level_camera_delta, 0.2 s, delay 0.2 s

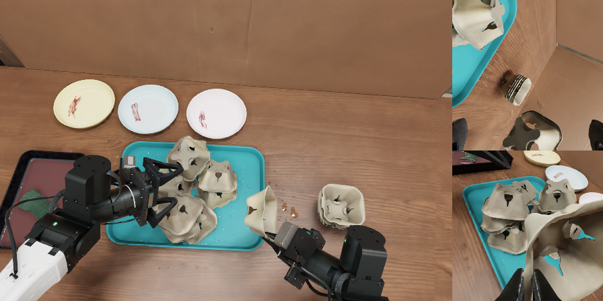R 98 643 150, -71 43 55, 54 -17 83, 8. L -94 633 256, 78 44 45, 21 -86 47, 85. Camera 847, 2 88 47, 100 -2 0

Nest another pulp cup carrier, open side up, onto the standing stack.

R560493524514512458492 L495516548486488535501
